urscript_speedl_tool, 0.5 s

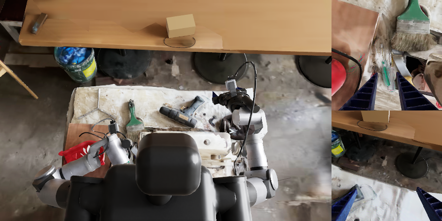R 306 1259 558, -22 61 76, 96 -3 29, 103. L -196 1306 280, -5 95 31, 97 -3 25, 35. Camera 1427, 1 94 33, 100 -1 0

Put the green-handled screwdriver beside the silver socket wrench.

speedl(in_tool([0.000, 0.000, 0.000, 0.00, 0.00, 0.00]), a=5) # right
rq_move(0) # right
speedl(in_tool([-0.091, -0.010, 0.029, 0.09, 0.03, -0.13]), a=5) # left
rq_move(172) # left
